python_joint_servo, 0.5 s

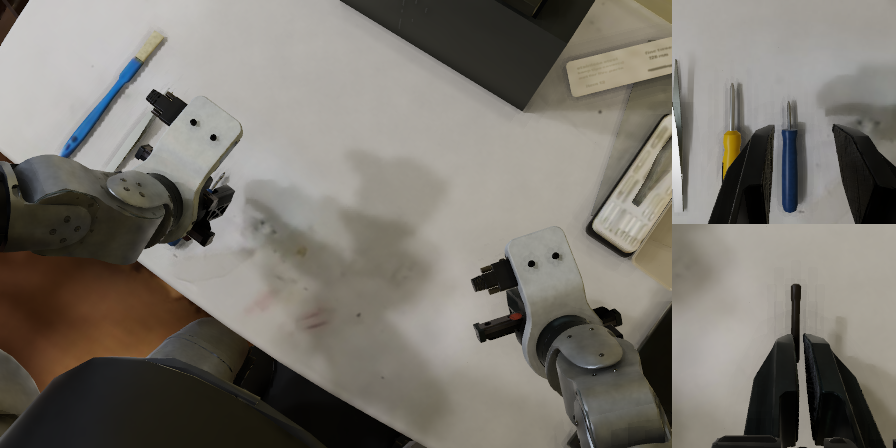R joints -36 -41 56 14 40 33 11, 267 -108 43, 32 37 -87, 75 -66 0, 4. L joints -22 64 -60 -11 -85 17 35, 217 180 57, 45 -5 -89, -12 -99 0, 32. Camera 111 -10 845, 16 9 -98, 50 -86 0
right.servo_j([-0.626, -0.716, 0.970, 0.250, 0.698, 0.580, 0.187])
right.gripper.move(0.004)
left.servo_j([-0.380, 1.118, -1.047, -0.193, -1.477, 0.295, 0.614])
left.gripper.move(0.032)

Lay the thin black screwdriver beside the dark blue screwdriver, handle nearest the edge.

right.servo_j([-0.673, -0.777, 1.170, 0.138, 0.510, 0.456, 0.376])
right.gripper.move(0.000)
